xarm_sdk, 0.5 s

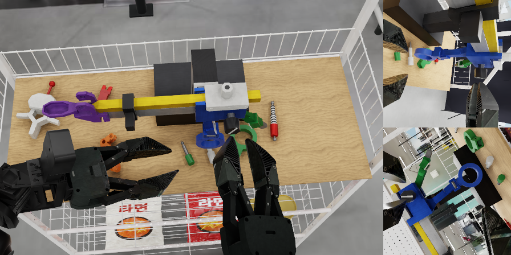R 485 -52 186, 100 3 -1, -2 86 50, 28. L 507 56 79, 24 -91 -34, -97 -26 0, 35. Camera 239 38 774, 43 -3 -90, -8 -100 0
right.set_servo_cartesian([485.4, -51.7, 186.2, 91.1, 59.7, 92.6])
right.set_gripper_position(252)
left.set_servo_cartesian([506.6, 55.9, 79.1, 179.8, -70.3, -74.7])
left.set_gripper_position(313)

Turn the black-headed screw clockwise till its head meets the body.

right.set_servo_cartesian([486.8, -44.6, 191.6, 90.9, 59.8, 90.7])
right.set_gripper_position(258)
left.set_gripper_position(327)
